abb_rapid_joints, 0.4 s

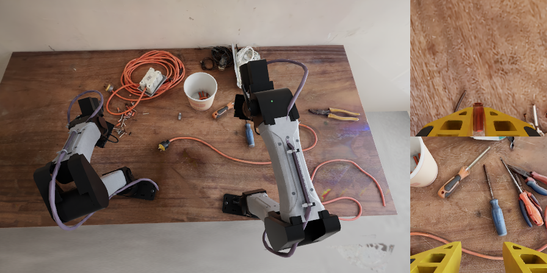R joints 20 74 82 -73 9 18, 276 -156 253, 45 -1 -89, 1 -100 1, 33. L joints 29 69 32 -35 -20 -47, 172 392 49, 8 44 -89, 98 -19 0, 7. Camera -46 -70 826, 35 5 -94, 16 -99 0
T_ROB_R: MoveAbsJ [20.1,74.2,82.3,-72.9,9.4,17.7], vmax, fine, tool0;
T_ROB_R: g_MoveTo 33.0;
T_ROB_L: MoveAbsJ [29.2,69.3,32.2,-35.2,-19.8,-46.6], vmax, fine, tool0;
T_ROB_L: g_MoveTo 7.0;

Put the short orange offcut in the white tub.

T_ROB_R: g_MoveTo 34.2;
T_ROB_L: MoveAbsJ [28.7,68.7,32.8,-35.8,-20.0,-46.9], vmax, fine, tool0;
T_ROB_L: g_MoveTo 0.0;
